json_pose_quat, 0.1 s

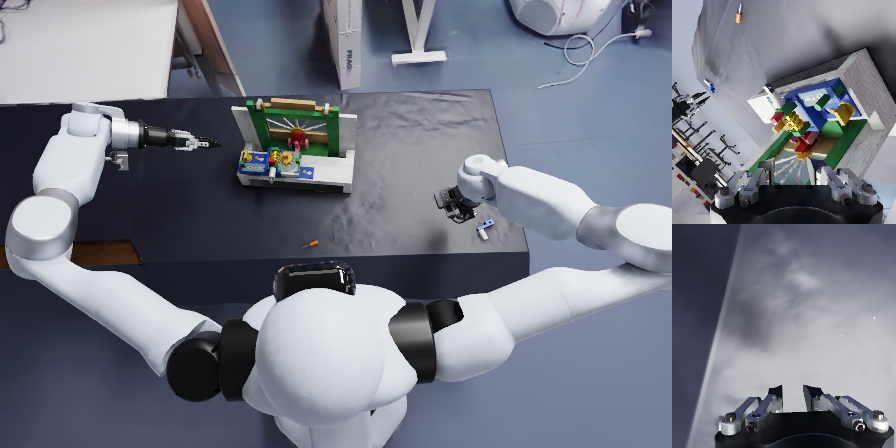R 361 -396 77, 11 -11 -99, 97 22 8, 22. L 567 263 232, 8 -86 -50, 64 43 -64, 34. Camera -28 -21 1167, 34 -2 -94, -9 -100 -1
{"right": {"position": [0.361, -0.396, 0.077], "rotation": [0.076, 0.623, 0.779, -0.007], "gripper": 0.022}, "left": {"position": [0.567, 0.263, 0.232], "rotation": [0.203, 0.276, 0.821, -0.457], "gripper": 0.034}}

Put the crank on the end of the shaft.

{"right": {"position": [0.348, -0.428, 0.069], "rotation": [0.094, 0.610, 0.786, -0.035], "gripper": 0.023}, "left": {"rotation": [0.203, 0.275, 0.821, -0.457]}}
